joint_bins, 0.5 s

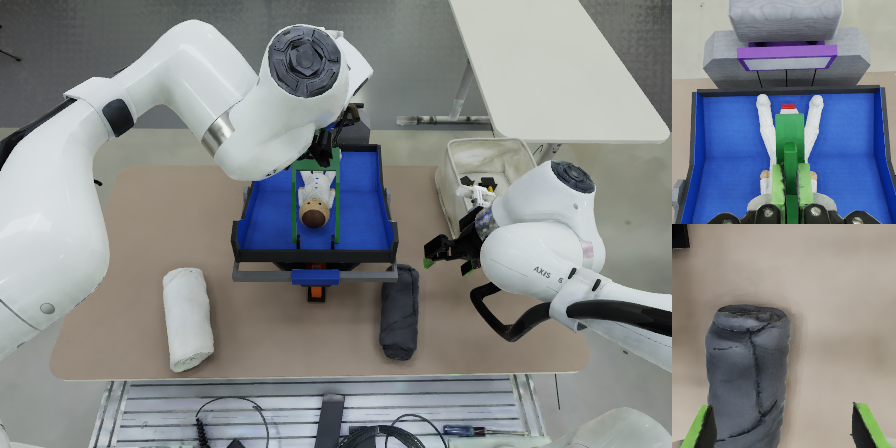R joints 32 -31 -16 -151 8 129 16, 386 -256 144, 8 29 -95, -4 -96 -29, 86. L joints -9 -2 -33 -95 28 120 -51, 542 13 400, 62 -1 -78, -2 -100 0, 9. Camera 0 2 897, 55 -3 -83, -2 -100 3

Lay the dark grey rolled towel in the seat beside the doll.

139 130 141 106 153 151 153 252 129 154 132 130 134 139 127 0
